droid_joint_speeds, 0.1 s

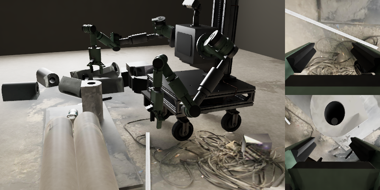R joints 163 -57 -113 -64 58 125 -12, 561 -377 378, -3 4 -100, 64 -77 -5, 75. L joints 49 81 -88 -108 -32 141 -37, 419 448 303, 3 -1 -100, 0 -100 1, 75. Camera 938 1676 956, -32 -88 -34, -94 34 0

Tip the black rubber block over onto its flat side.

[-0.26, -0.07, 0.44, -0.11, -0.38, 0.10, -0.23, 0.00, 0.00, 0.00, 0.00, 0.00, 0.00, 0.00, 0.00, 0.00]
